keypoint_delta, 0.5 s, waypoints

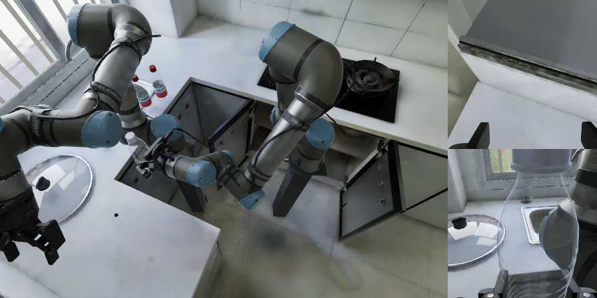R -321 734 429, -79 39 47, 51 0 86, 53. L -431 548 64, -4 82 -57, -100 0 7, 87. Camera 1723, -3 85 52, 100 4 0

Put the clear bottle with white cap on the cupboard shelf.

R651526540520501534478501465 L500500500496500500505500500
